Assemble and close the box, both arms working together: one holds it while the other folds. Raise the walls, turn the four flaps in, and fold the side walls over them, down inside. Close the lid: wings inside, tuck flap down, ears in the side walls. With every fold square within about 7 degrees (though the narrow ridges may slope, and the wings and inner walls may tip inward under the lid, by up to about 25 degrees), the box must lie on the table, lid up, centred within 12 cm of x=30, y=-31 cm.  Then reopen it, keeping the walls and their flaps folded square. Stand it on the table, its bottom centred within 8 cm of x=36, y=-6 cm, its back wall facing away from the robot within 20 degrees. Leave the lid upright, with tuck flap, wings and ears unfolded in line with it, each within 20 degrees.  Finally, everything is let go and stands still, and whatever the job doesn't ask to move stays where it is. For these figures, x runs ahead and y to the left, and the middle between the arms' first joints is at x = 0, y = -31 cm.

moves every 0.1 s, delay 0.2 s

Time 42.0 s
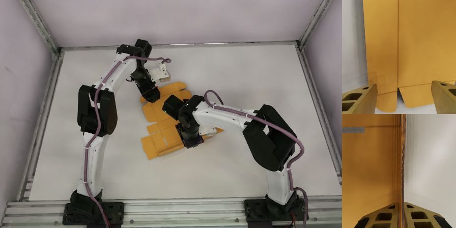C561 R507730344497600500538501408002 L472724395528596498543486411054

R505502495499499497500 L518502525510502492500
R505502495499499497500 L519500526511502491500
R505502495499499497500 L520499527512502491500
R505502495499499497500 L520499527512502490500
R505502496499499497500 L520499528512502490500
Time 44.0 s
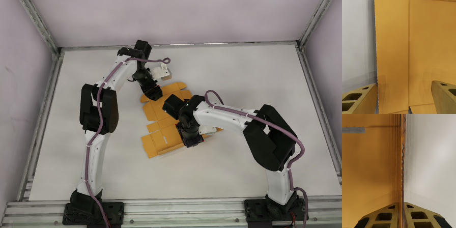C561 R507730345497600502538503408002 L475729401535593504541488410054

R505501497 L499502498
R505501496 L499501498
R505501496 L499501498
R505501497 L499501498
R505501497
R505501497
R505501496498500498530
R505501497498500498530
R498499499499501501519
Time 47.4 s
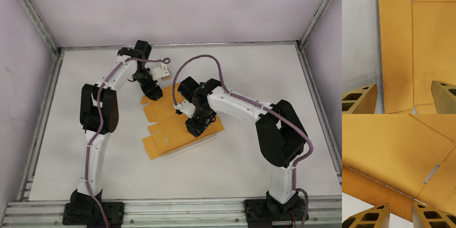C561 R516723354490599497554508584020 L475729401536593504541488410054

R490500513511437531500
R489511509506454535500
R488521505500469537500
R488527502497476537500
R487516500498483529500
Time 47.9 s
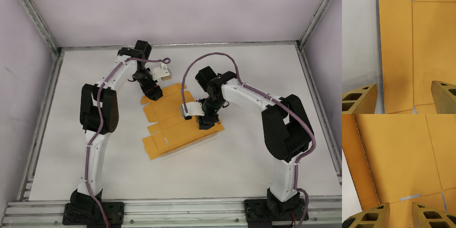C561 R517724360465593488480506598020 L475729401536593504541488410054

R485503501501489522500
R485493500503493516500
R488492500502496512500
R491494500501498509500
R492495500501499507500
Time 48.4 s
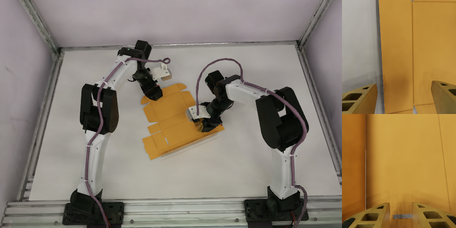C561 R516731360449583477463503593020 L475729401536593504541488410054

R494496500501500506500
R497497500500500504500
R499497500
R500497501
R501498502
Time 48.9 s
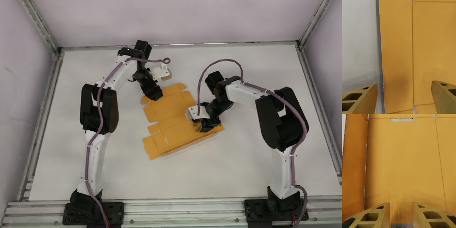C561 R514730360444580476461501592020 L475729401536593504541488410054

R501498501
R501498501
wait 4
R502503500
R503508500
R504512500
R504514500500499500500
R503514500
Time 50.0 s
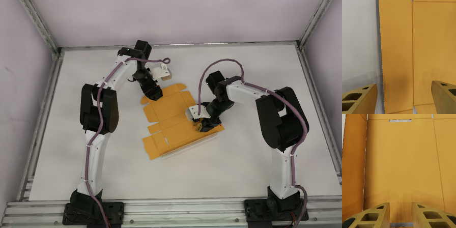C561 R514731360443579476462500592020 L475729401536593504541488410054

R502515500
R501518498
R501520497
R501522497498499498500
R501520496497499498500
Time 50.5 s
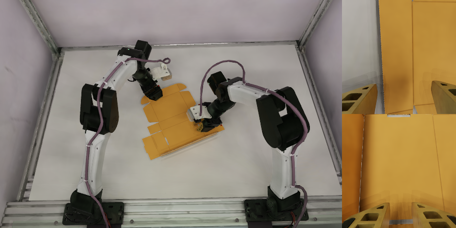C561 R515732361442579478462498592020 L475729401536593504541488410054

R501518496497499498500
R501516496497499498500
R501515496498499499500
R501514496
R501514496497499498500
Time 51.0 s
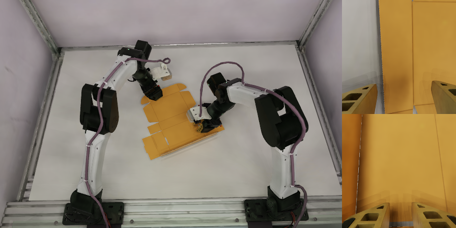C561 R515733361442579478461498592020 L475729401536593504541488410054

R501512496497499498500
R501509497
R501509497
R502509498
R502509498499500497500
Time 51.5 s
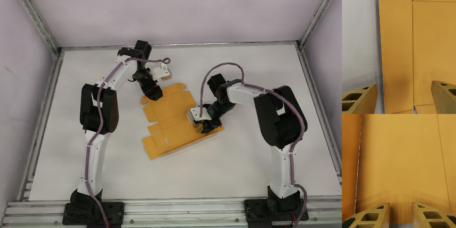C561 R515735361442578477461498592020 L475729401536593504541488410054

R502509498499500497500
R502509498499500497500
R502509498499500497500
R502509498499500497500
R502509498499500497500
R502509498499500497500
R502509498499500497500 L496502501497499493495
R502509498499500497500 L491503502493499486495
R502509498499500497500 L490505501490499481492
R502509498499500497500 L488507502489498479495
R502509498499500497500 L492508499489499481500
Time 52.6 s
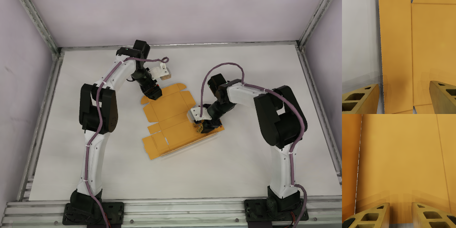C561 R515735361441578477461498592020 L475729402540592503541485410049

R502509498499500497500 L502504495491501485500
R502509498499500497500 L508502495490502487495
R502509498499500497500 L509502495487502488495
R502509498499500497500 L508504495486502489500
R502509498499500497500 L506508488487502492500
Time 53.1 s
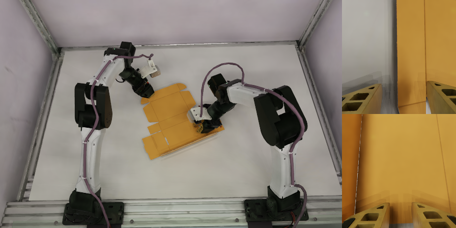C561 R515735361441578477461498592020 L469732404553585498541472413043

R502509498499500497500 L502508483488501494500
R502509498499500497500 L501503485491500495500
R502509498499500497500 L501503489493500495500
R502509498499500497500 L501503490493500496500
R502509498499500497500 L501503490494500497500
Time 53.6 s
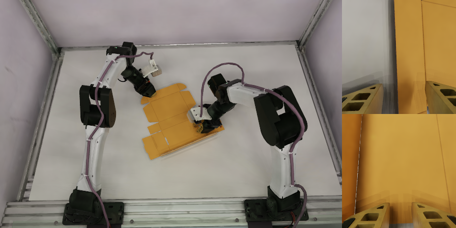C561 R515735361441578477461498592020 L472733404558581491537464414041

R502509498499500497500 L501503490494500497500
R502509498499500497500 L501503490494500497500
R502509498499500497500 L500503491494500497500
R502509498499500497500 L500503492495500498500
R502509498499500497500 L500503495497500499500
